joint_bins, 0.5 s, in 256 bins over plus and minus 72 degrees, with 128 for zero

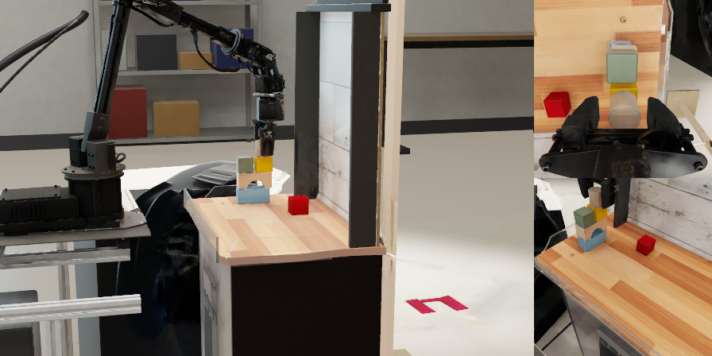R joints 24 16 9 3 65 25, 319 136 106, 1 1 -100, 6 100 1, 50. Camera -47 -1340 357, 24 95 -20, 97 -24 -1

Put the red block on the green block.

127 124 123 128 137 128 255
